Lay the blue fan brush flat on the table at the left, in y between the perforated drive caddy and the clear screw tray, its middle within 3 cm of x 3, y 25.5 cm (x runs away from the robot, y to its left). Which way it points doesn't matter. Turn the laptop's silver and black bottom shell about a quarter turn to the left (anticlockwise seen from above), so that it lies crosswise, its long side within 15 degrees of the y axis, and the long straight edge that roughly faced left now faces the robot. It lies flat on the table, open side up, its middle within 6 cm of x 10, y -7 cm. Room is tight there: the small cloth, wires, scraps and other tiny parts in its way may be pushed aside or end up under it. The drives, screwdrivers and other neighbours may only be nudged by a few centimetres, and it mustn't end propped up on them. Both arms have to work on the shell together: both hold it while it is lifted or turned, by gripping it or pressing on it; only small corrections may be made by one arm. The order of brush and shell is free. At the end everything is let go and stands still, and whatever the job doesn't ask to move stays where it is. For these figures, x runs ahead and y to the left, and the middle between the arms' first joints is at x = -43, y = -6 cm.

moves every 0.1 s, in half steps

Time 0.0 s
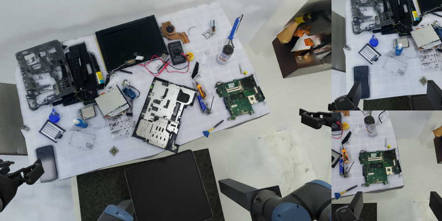C579 R614673285492587549599499517088 L392672242490588546598502519088

L515510505500496500500
L529520507499494497500
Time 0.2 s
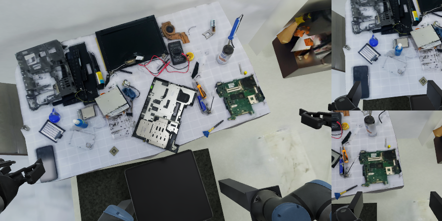C579 R614673285492587549599499517088 L393672242489588546598502519088

L558540514499486496500
L574550519497482495500
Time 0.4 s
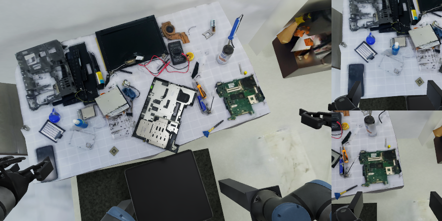C579 R614673285492587549599499517088 L399677244489589545597500524088

L597566526498472493495
L606572529497468491495
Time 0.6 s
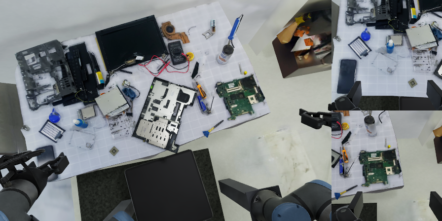C579 R614673285492587549599499517088 L408682246487589543594498533085

L614582529497462489493
L614580529495462490500
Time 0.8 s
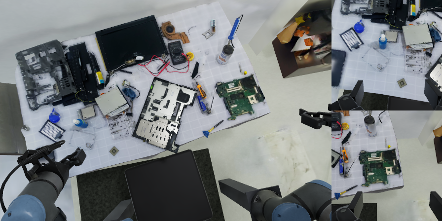C579 R614673285492587549599499517088 L416688248486590541591496541082

L614580529495458488494
L614580529495456488500
